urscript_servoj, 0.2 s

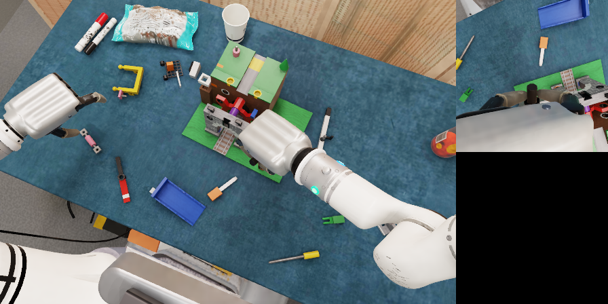R joints 86 -64 -24 -114 -73 59 -13, 302 -35 203, -14 7 -99, 38 92 1, 13, tips -4 78 123, -2 116 129, -9 86 77, -27 86 72, -46 90 69. L joints 7 -61 -13 -100 118 71 21, 259 326 186, 34 -16 -93, 84 -39 37, 83, tips -3 48 136, -2 147 144, 10 86 85, 28 87 81, 46 93 78. Camera 132 -46 767, 28 11 -95, 39 -92 0
servoj([1.5030, -1.1193, -0.4105, -1.9910, -1.2721, 1.0329, -0.2299]) # right
rq_move(221) # right
set_thumb([-0.004, 0.078, 0.123]) # right
set_index([-0.002, 0.116, 0.129]) # right
set_middle([-0.009, 0.086, 0.077]) # right
set_ring([-0.027, 0.086, 0.072]) # right
set_little([-0.046, 0.090, 0.069]) # right
servoj([0.1232, -1.0694, -0.2258, -1.7431, 2.0529, 1.2374, 0.3616]) # left
rq_move(33) # left
set_thumb([-0.003, 0.048, 0.136]) # left
set_index([-0.002, 0.147, 0.144]) # left
set_middle([0.010, 0.086, 0.085]) # left
set_ring([0.028, 0.087, 0.081]) # left
set_little([0.046, 0.093, 0.078]) # left

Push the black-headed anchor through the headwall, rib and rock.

servoj([1.5421, -1.1550, -0.3820, -2.0721, -1.1598, 1.0552, -0.3869]) # right
rq_move(255) # right
rq_move(16) # left
